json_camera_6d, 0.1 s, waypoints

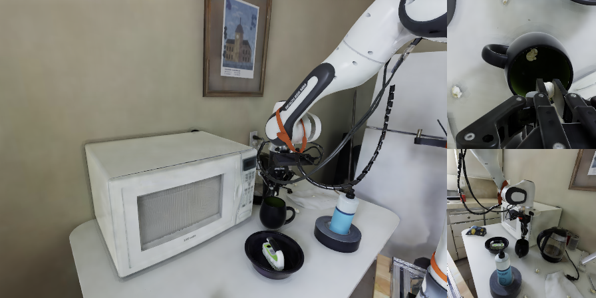R 200 167 840, -4 96 28, -98 2 -21, 14. Camera 544, 4 -96 -28
{"arm": {"position": [0.200, 0.167, 0.840], "rotation": [0.211, 0.280, -0.937, -0.977, 0.017, -0.215], "gripper": 0.014}}

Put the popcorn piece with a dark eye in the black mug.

{"arm": {"position": [0.200, 0.169, 0.843], "rotation": [0.210, 0.281, -0.937, -0.977, 0.025, -0.211], "gripper": 0.014}}
